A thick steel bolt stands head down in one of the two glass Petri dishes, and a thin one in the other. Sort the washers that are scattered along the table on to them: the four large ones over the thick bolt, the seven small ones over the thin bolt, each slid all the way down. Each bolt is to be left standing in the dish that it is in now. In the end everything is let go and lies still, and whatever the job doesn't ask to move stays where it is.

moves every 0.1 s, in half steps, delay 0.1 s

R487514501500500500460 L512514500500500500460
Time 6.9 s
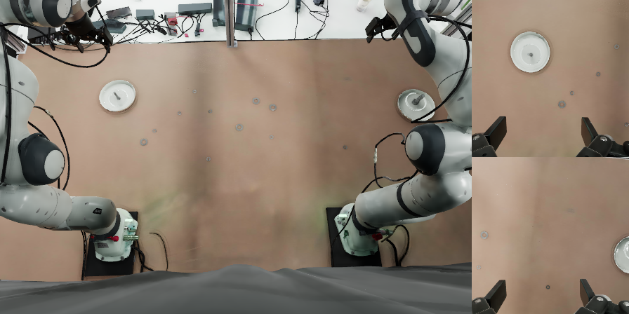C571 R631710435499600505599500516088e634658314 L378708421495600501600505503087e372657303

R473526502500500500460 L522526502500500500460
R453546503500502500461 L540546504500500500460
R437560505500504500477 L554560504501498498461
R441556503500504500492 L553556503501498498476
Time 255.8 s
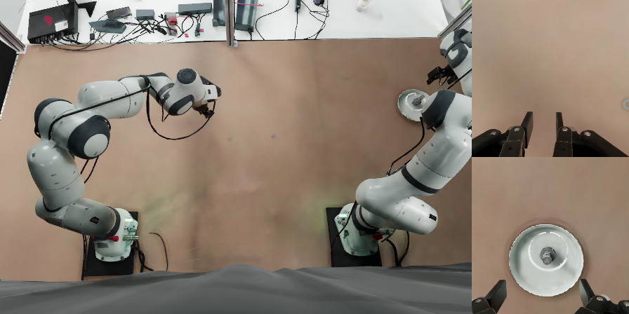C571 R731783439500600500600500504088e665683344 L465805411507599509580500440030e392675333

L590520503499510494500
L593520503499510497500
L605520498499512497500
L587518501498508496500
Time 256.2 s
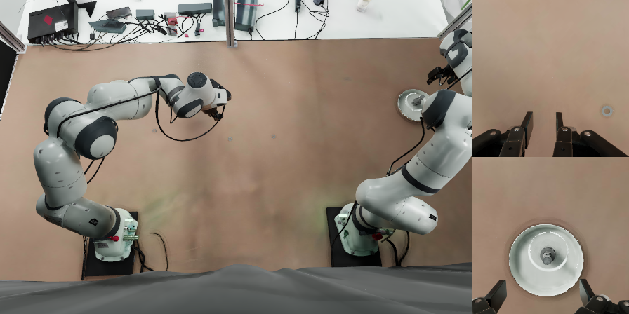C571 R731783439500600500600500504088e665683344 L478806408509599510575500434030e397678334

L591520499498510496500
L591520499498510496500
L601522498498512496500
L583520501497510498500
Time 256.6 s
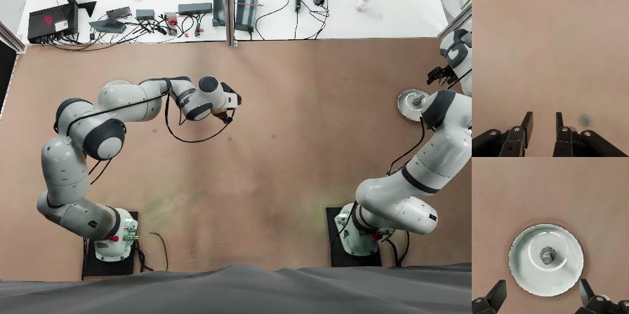C571 R731783439500600500600500504088e665683344 L487807405510599511572500430030e401681335

L588520499497510498500
L593522500497510498500
L604522497499512497500
L585520500498508496500
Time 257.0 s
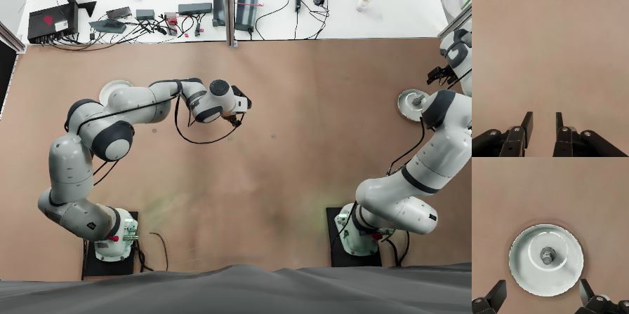C571 R731783439500600500600500504088e665683344 L500808402511599511566501425030e407685336

L589522498497510498500
L591522499497510498500
L602522496499512497500
L584520502498510496500
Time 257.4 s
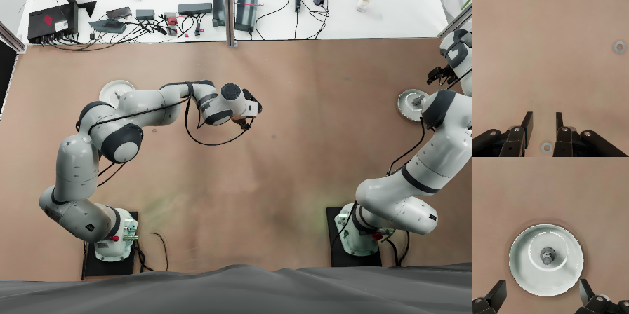C571 R731783439500600500600500504088e665683344 L511809399512599511562501421030e412690336

L589522498497510498500
L591524499497512498500
L601524498497514498500
L583522501497512498500
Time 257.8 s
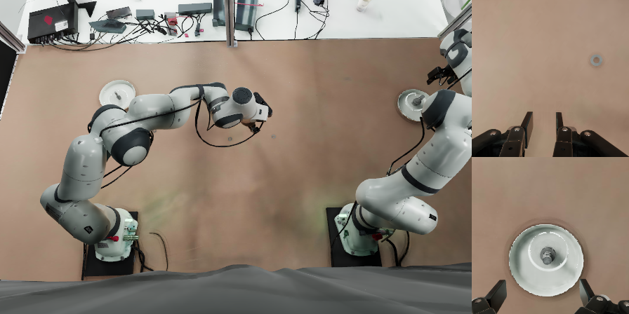C571 R731783439500600500600500504088e665683344 L520810396513599511558502419030e417695336

L587526498497512498500
L590530500497512498500
L595530499498512496500
L581530504497510498500
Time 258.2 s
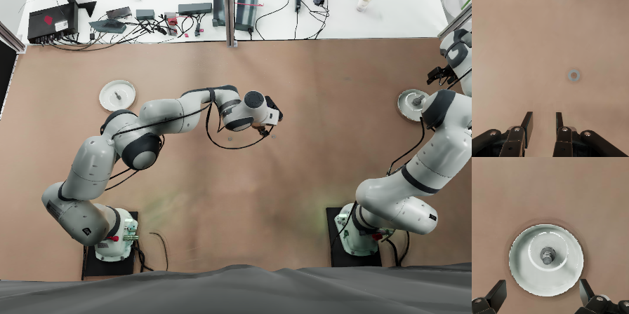C571 R731783439500600500600500504088e665683344 L533811393514598511554502416030e424703335

L572536506497506498500
L561538508497504498500
L556538512
L548536514
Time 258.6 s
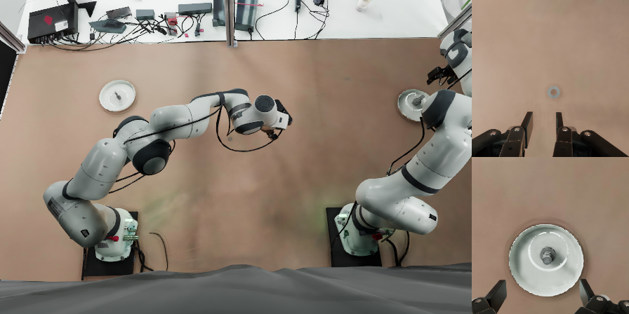C571 R731783439500600500600500504088e665683344 L541813390514598511553502415030e429710334

L541534514
L529528518
L520530520
L513530520
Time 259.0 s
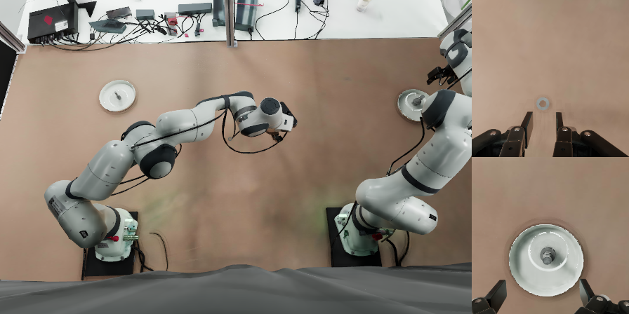C571 R731783439500600500600500504088e665683344 L546816389515598511553501415030e432716333

L510534521
L510536518
L511536516
L508532517
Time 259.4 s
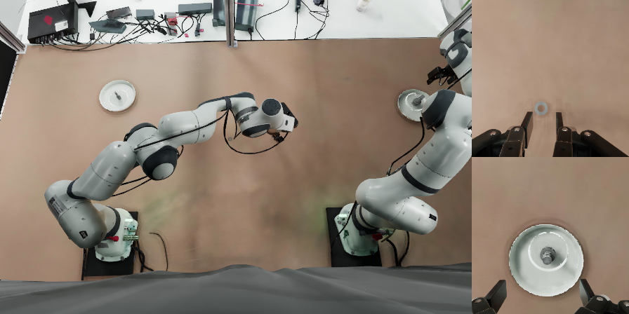C571 R731783439500600500600500504088e665683344 L547818389515598511553501415030e433719333

L506526516
L505522518
L503518518
L502518520
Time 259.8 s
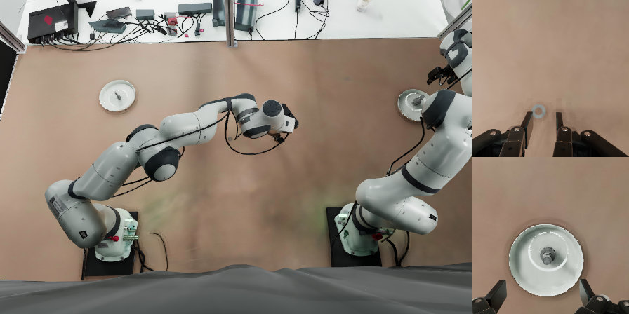C571 R731783439500600500600500504088e665683344 L548820389515598511553501415030e434721332

L500518519
L504514517
L508506517
L510494514
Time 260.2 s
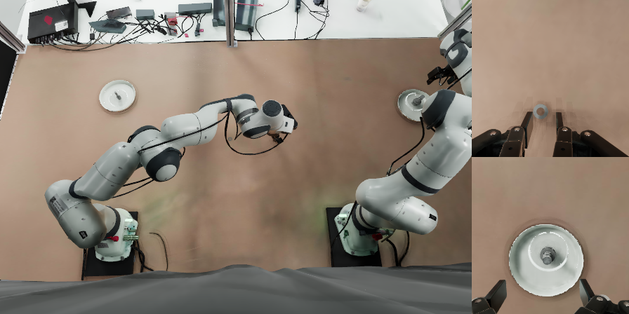C571 R731783439500600500600500504088e665683344 L547824390513599510551502414030e434724333

L509484508
L507484500
L504488493
L502494489
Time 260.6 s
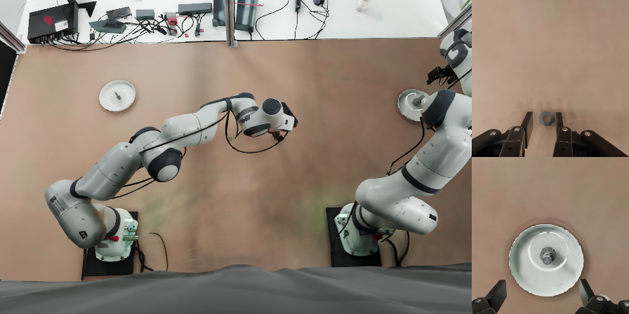C571 R731783439500600500600500504088e665683344 L548822393515598511552502414030e435726333

L498498492
L497500493
L495500497
L495500497
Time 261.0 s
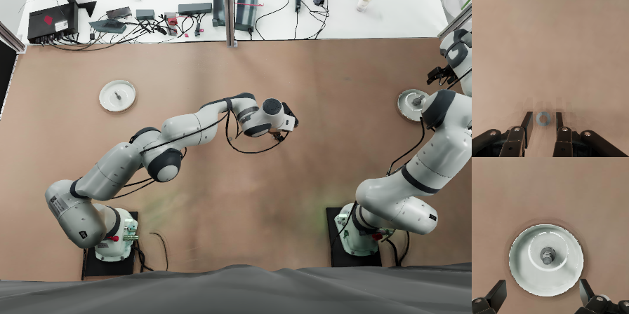C571 R731783439500600500600500504088e665683344 L549822392515598510552501414030e435726333

L495500497
L495500497
L497500498
L497498498
L496496500
L497496501
L497496501
L497496501
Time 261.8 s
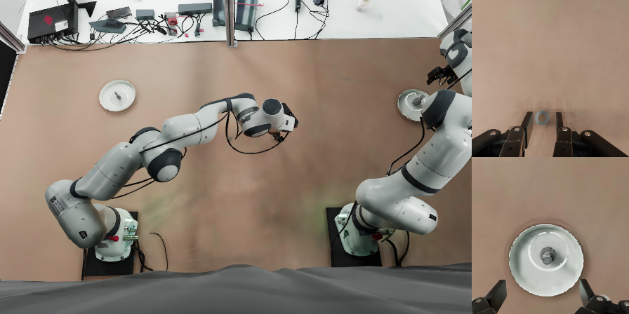C571 R731783439500600500600500504088e665683344 L548822391515598510552500414030e435726333

hold
hold
L502504504
L506510509
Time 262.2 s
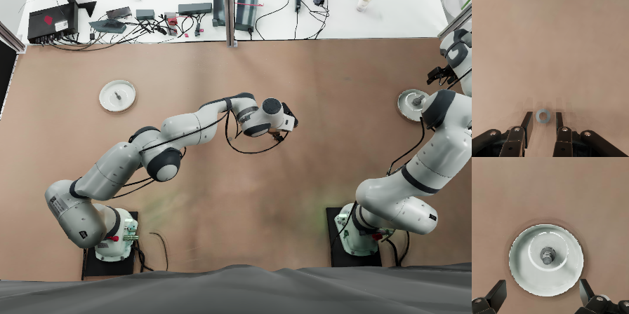C571 R731783439500600500600500504088e665683344 L548822391515598510552501414030e434725333

L508512510
L508516510
L508520510
L509520508
L511522509
L510522511
L510522511
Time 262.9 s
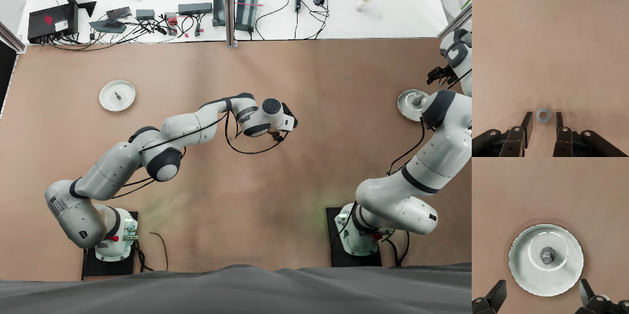C571 R731783439500600500600500504088e665683344 L548822391514599509552500414030e434725333

L511520512
L511520512
L513518513
L513518513
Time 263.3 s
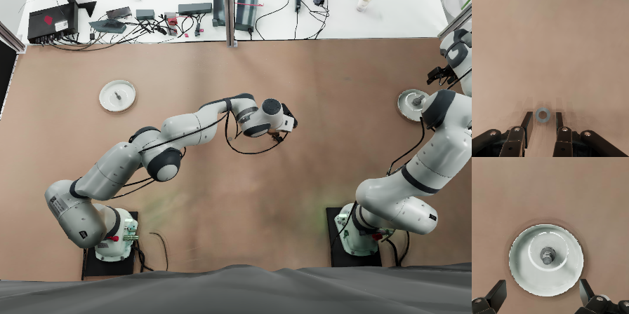C571 R731783439500600500600500504088e665683344 L547823391514599509552500414030e434725333

L513516513
L513516513
L513512513
L517500514
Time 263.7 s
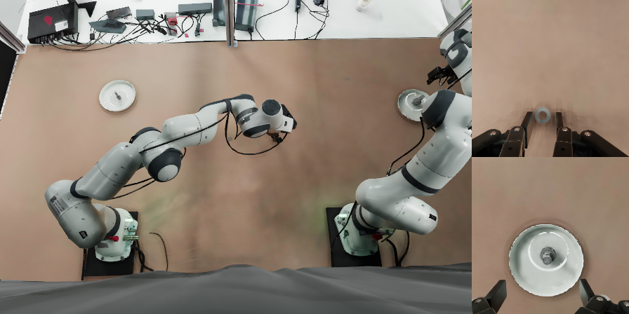C571 R731783439500600500600500504088e665683344 L547825391514599508551500414030e435727333

L514498511
L511498512
L510498511
L505498510
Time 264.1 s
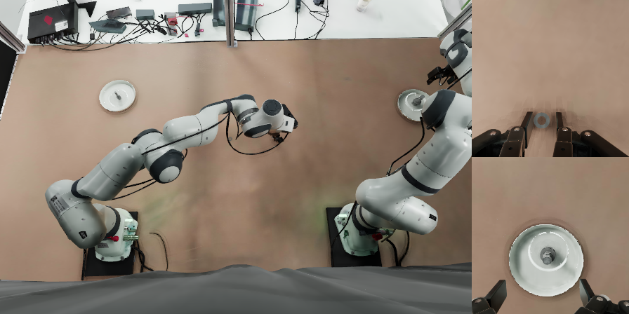C571 R731783439500600500600500504088e665683344 L548825392515599509551500414030e435729332

L503498507
hold
hold
hold
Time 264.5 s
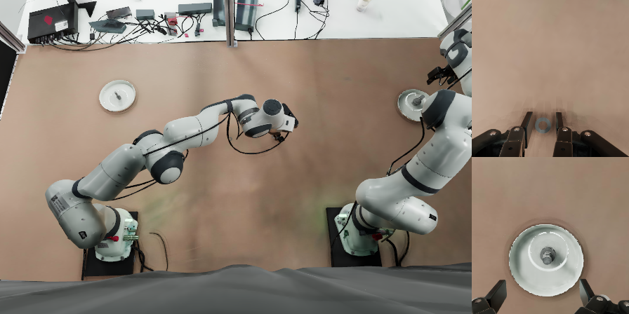C571 R731783439500600500600500504088e665683344 L549825393515598510552500414030e436731332

L496498500
L496498500
L496498500
L496498500
L496498500
L496498500
L496498500
L496498500499500502495
L496498500499500502495
L496496500499500502490
L498496496497500501494
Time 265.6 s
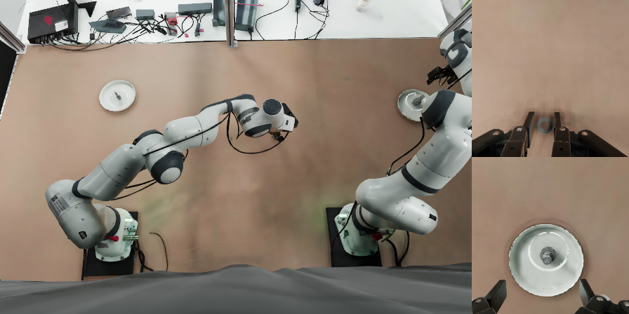C571 R731783439500600500600500504088e665683344 L549825393515598510552501414026e436731332

L498496496497500501474
L500498493497500501479
L500498493497500501481
L500498493498500499482
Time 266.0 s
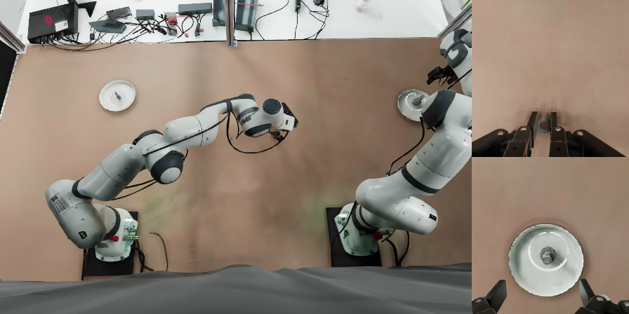C571 R731783439500600500600500504088e665683344 L549825393515598510552501415018e436730332

L500482493500500500482
L500468493500500500482
L478446500500492500490
L456424510500486500490
L429422521501480498490
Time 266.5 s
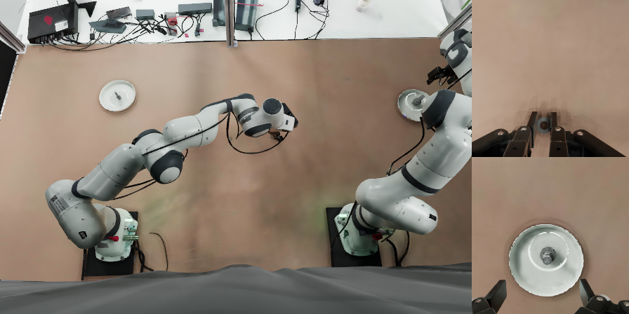C571 R731783439500600500600500504088e665683344 L548824393514599509552500415018e435728333

L409430527501478498490
L396444526501480498490
L415462514501484498490
L416470513502484497490
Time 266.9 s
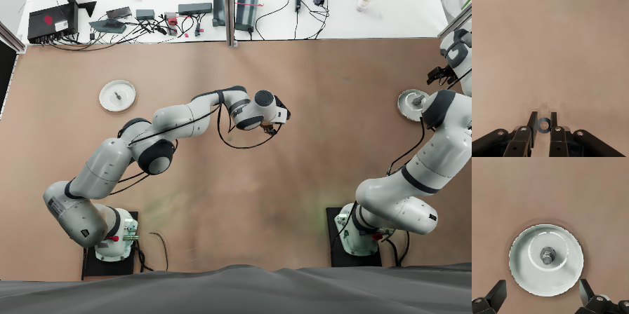C571 R731783439500600500600500504088e665683344 L537817397513599509559500419018e429714336

L419474512503484495490
L413474513505482496490
L428474513505484496490
L424470515505484496490
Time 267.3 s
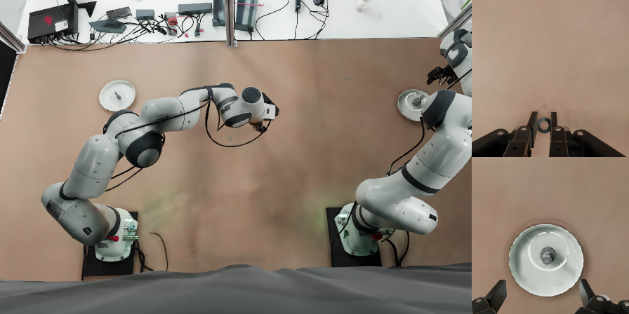C571 R731783439500600500600500504088e665683344 L525816400512599509563500423018e422704338

L422468519505484496490
L413468521505482496490
L430468517505484496490
L427468518506484494490
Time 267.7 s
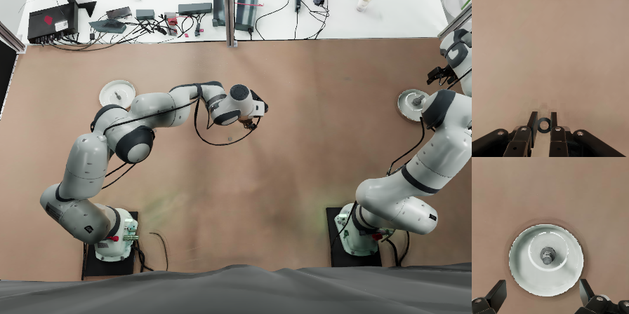C571 R731783439500600500600500504088e665683344 L513816402510599510568500427018e416697339

L426468519506484494490
L418468521506482494490
L433468519506484494490
L430466520506484494490
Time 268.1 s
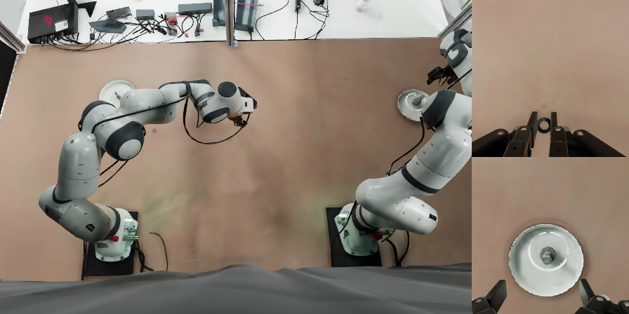C571 R731783439500600500600500504088e665683344 L501815406510599510572500431018e410691339

L428466520508484495490
L419466522508482495490
L435468516508486495490
L432468518506486494490
